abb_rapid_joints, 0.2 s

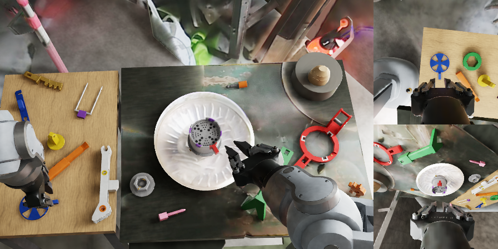R joints -1 46 -60 132 -78 25 -62, 431 2 173, 62 38 -68, -54 84 -2, 17. L joints -68 -37 150 -113 126 -25 -25, 341 369 38, 1 -1 -100, 97 24 1, 26. Camera 92 60 959, 43 4 -90, 8 -100 0
T_ROB_R: MoveAbsJ [-0.7,46.3,-59.6,131.6,-78.5,24.7,-62.1], vmax, fine, tool0;
T_ROB_R: g_MoveTo 17.2;
T_ROB_L: MoveAbsJ [-67.9,-36.5,150.5,-112.6,125.6,-25.3,-24.7], vmax, fine, tool0;
T_ROB_L: g_MoveTo 25.7;

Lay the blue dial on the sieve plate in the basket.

T_ROB_R: g_MoveTo 17.4;
T_ROB_L: MoveAbsJ [-65.4,-36.3,149.3,-111.8,125.6,-25.2,-23.5], vmax, fine, tool0;
T_ROB_L: g_MoveTo 24.5;
